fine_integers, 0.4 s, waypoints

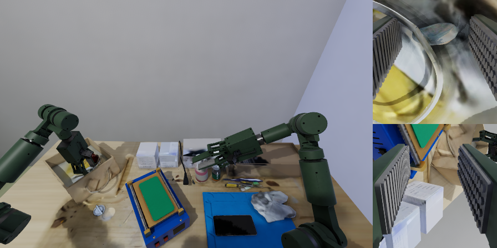R 502 -44 236, 0 87 -50, 0 50 87, 34. L 598 458 77, 10 1 -99, -99 0 -10, 47. Base. Camera 108 -1 696, 81 0 -59, 0 -100 -1
50212,-4392,23618,3,27179,15726,3395,59798,45842,7686,-21576,21636,-967,4652,0,0,0

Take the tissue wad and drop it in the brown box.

50180,-4326,23568,32,27180,15718,3622,59651,45647,8733,-21525,21641,-1074,4802,-7,19,-5
